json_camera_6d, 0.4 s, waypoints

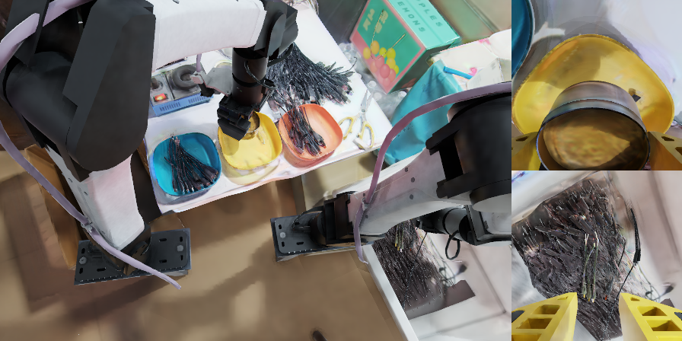R 409 99 629, 20 1 98, 98 6 -20, 28. L -24 -108 569, -10 42 90, 46 -79 41, 66. Camera 567, 8 -40 -92
{"right": {"position": [0.409, 0.099, 0.629], "rotation": [0.059, -0.998, -0.006, 0.977, 0.059, -0.203], "gripper": 0.028}, "left": {"position": [-0.024, -0.108, 0.569], "rotation": [-0.885, -0.451, 0.114, 0.455, -0.789, 0.412], "gripper": 0.066}}

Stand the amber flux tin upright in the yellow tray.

{"right": {"position": [0.409, 0.099, 0.629], "rotation": [0.051, -0.999, -0.009, 0.979, 0.052, -0.198], "gripper": 0.028}, "left": {"position": [-0.026, -0.083, 0.591], "rotation": [-0.895, -0.434, 0.105, 0.437, -0.804, 0.403], "gripper": 0.056}}
